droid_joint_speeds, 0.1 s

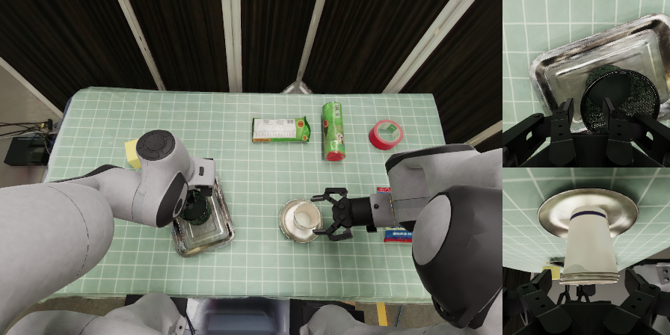R joints 14 15 -35 -154 65 105 -34, 307 -185 98, -4 88 -47, -100 -4 1, 85. L joints -5 -8 -8 -165 -4 157 33, 349 173 106, 1 -1 -100, -100 -6 -1, 36. Camera 138 -2 876, 36 1 -93, 6 -100 1

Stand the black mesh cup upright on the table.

[0.03, 0.07, 0.10, -0.02, 0.18, 0.03, -0.06, 0.00, 0.01, -0.01, 0.00, 0.00, 0.04, 0.00, -0.01, 1.00]
